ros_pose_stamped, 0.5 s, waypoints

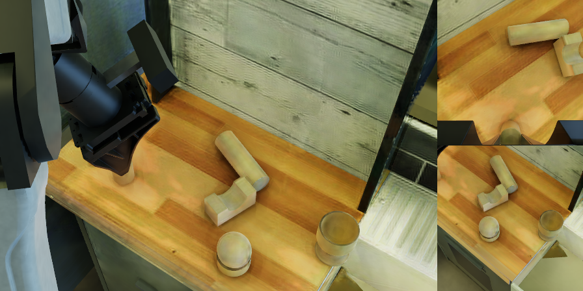R 312 226 35, 35 -30 -89, -58 -81 5, 25. Camera 16 -131 633, 51 34 -79, 56 -83 0
pose: {position: {x: 0.3124, y: 0.2262, z: 0.0347}, orientation: {x: 0.927, y: -0.291, z: 0.218, w: 0.096}}
gripper: {position: 0.0255}

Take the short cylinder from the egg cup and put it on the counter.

pose: {position: {x: 0.3237, y: 0.2322, z: 0.0346}, orientation: {x: 0.919, y: -0.299, z: 0.243, w: 0.083}}
gripper: {position: 0.0181}
